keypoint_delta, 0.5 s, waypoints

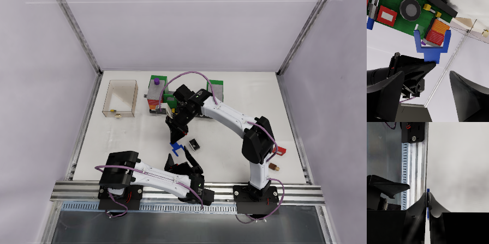R -52 775 356, -68 59 -42, -4 55 83, 3. L -25 782 295, -6 48 87, -85 43 -30, 70. Camera 956, 0 87 50, 100 1 0

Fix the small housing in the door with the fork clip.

R500500500500502504500497496 L503505498492507493499505501
